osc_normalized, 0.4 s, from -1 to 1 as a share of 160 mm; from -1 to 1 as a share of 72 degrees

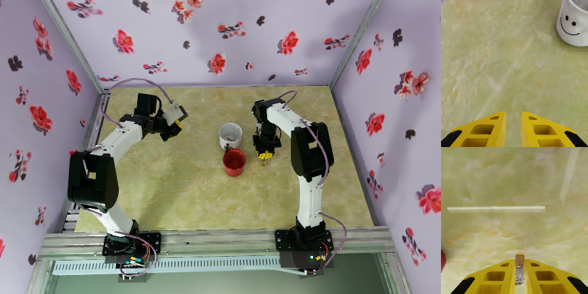R 321 -191 44, -25 0 -97, 3 -100 -1, 6. L 413 150 133, 45 -52 -73, -84 -53 -13, 11. Camera -162 -8 947, 51 -1 -86, -2 -100 0

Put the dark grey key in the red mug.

[-0.021, 0.520, 0.290, 0.043, -0.283, 0.163, 1.00, 0.000, 0.000, 0.000, 0.000, 0.000, 0.000, 0.76]
